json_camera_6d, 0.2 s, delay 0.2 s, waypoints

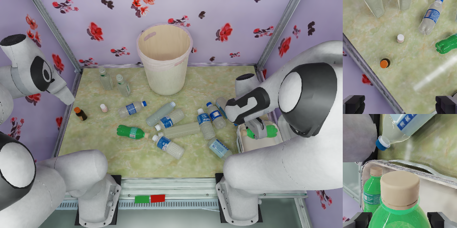R 372 83 883, 31 80 51, -15 -48 86, 60. L -456 -74 796, 0 50 87, 79 53 -31, 76. Camera 938, -2 -48 -87
{"right": {"position": [0.372, 0.083, 0.883], "rotation": [-0.938, 0.345, 0.029, -0.151, -0.483, 0.862], "gripper": 0.060}, "left": {"position": [-0.456, -0.074, 0.796], "rotation": [0.615, -0.682, 0.396, 0.789, 0.532, -0.308], "gripper": 0.076}}

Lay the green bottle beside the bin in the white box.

{"right": {"position": [0.414, 0.142, 0.905], "rotation": [-0.941, 0.294, 0.164, -0.010, -0.510, 0.860], "gripper": 0.056}, "left": {"position": [-0.456, -0.073, 0.796], "rotation": [0.615, -0.682, 0.396, 0.789, 0.532, -0.309], "gripper": 0.076}}
